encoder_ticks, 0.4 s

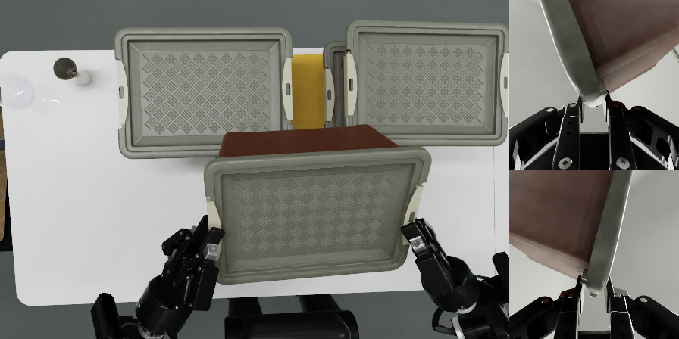R joints 28 -47 48 125 -59 -23 0, 405 -91 444, 74 60 29, -50 22 84, 25. L joints 0 41 -87 -125 64 -1 2, 411 196 457, 83 -50 26, 48 38 -79, 26. Camera 523 181 1033, -5 -8 -100, -2 -100 8
2368,1511,2590,3470,1379,1786,2051,25,2047,2513,1063,625,2771,2041,2074,26

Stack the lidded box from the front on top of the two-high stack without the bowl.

2500,1414,2708,3270,1656,2047,2008,0,1619,2404,1235,740,2690,2067,2420,0
